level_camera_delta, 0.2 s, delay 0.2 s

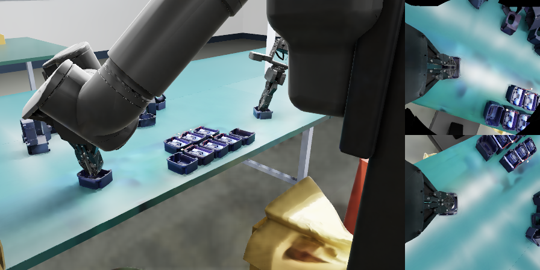R 235 443 1349, -32 95 -4, -16 -1 99, 1. L -282 441 826, 10 96 26, 92 0 -39, 12. Camera 481, 0 38 92, 100 0 0

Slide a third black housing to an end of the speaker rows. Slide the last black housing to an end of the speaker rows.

R479506486500493498501 L519509516499504500499
